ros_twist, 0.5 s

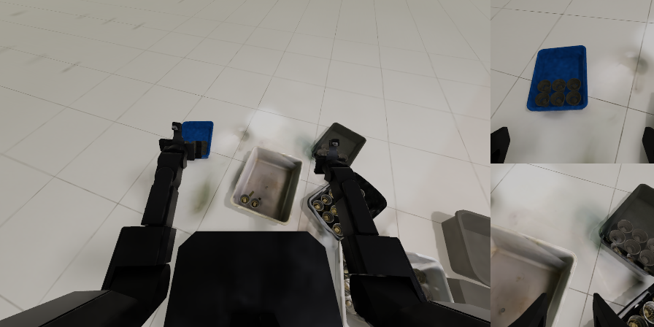R 573 -300 413, 78 -9 -61, -5 -100 8, 34. L 608 270 475, 84 10 -53, 3 -99 -14, 99. Base. Camera 219 26 982, 50 0 -87, 0 -100 0

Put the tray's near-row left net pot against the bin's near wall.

right_twist: {linear: {x: -0.065, y: -0.063, z: -0.115}, angular: {x: 0.11, y: 0.28, z: -0.10}}
right_gripper: {position: 0.034}
left_twist: {linear: {x: 0.000, y: 0.000, z: 0.000}, angular: {x: 0.00, y: 0.00, z: 0.00}}
left_gripper: {position: 0.100}
cmd_vel: {linear: {x: 0.000, y: 0.000}, angular: {z: 0.000}}
